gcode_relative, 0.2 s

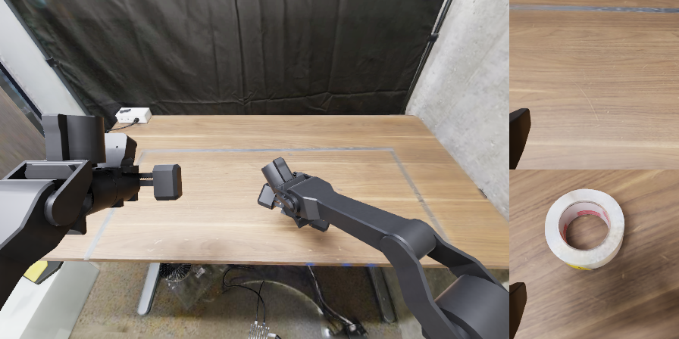R 414 -84 89, 53 -14 -84, -40 -91 -10, 86. L 350 246 290, 76 -1 -65, 0 -100 2, 85. Camera 37 16 641, 69 2 -72, 1 -100 -2

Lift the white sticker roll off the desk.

T1 G91 G1 X2.7 Y6.2 Z-8.8 A0.3 B0.7 C-1.2 S86.0
T2 G91 G1 X0.0 Y0.0 Z0.0 A0.0 B0.0 C0.0 S85.5
